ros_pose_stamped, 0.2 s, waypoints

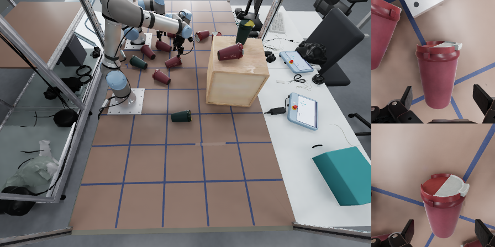R 378 39 112, -28 -12 -95, 38 -92 0, 89. L 256 247 117, -3 2 -100, 43 90 0, 88. Camera 422 -1121 993, 2 48 -87, 100 -2 1
right_pose: {position: {x: 0.3778, y: 0.0386, z: 0.1120}, orientation: {x: 0.969, y: 0.194, z: -0.150, w: 0.031}}
right_gripper: {position: 0.0886}
left_pose: {position: {x: 0.2562, y: 0.2468, z: 0.1169}, orientation: {x: -0.222, y: -0.975, z: -0.006, w: 0.016}}
left_gripper: {position: 0.0882}

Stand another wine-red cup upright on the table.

right_pose: {position: {x: 0.3609, y: 0.0305, z: 0.0576}, orientation: {x: 0.969, y: 0.194, z: -0.151, w: 0.032}}
left_pose: {position: {x: 0.2525, y: 0.2466, z: 0.0581}, orientation: {x: -0.221, y: -0.975, z: -0.006, w: 0.015}}
left_gripper: {position: 0.0886}
